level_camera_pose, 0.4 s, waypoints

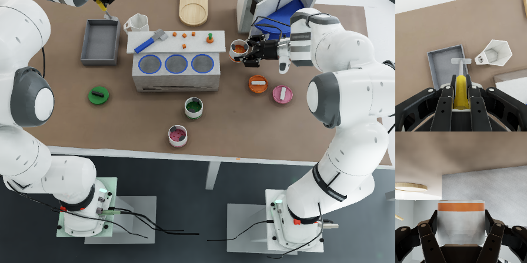R 170 996 742, -88 41 24, -27 -1 -96, 70. L -339 854 847, -4 95 32, 97 11 -20, 18. Camera 1094, 1 93 37, 100 -1 0
R543749436412541524473499404070 L415713462496595532597511480018

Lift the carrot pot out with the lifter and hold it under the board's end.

R540752442412541525473499404030 L404732471499594534600501498000
